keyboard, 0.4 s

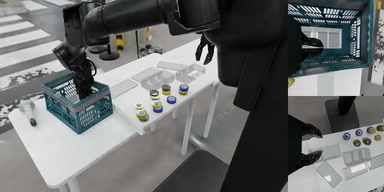R 358 577 1181, -18 98 -10, -49 0 87, 59. L -303 653 873, -11 98 17, 68 -5 73, 2. Camera 709, 0 58 82, 100 0 0

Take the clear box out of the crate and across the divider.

L> a6 r96 w1 x2
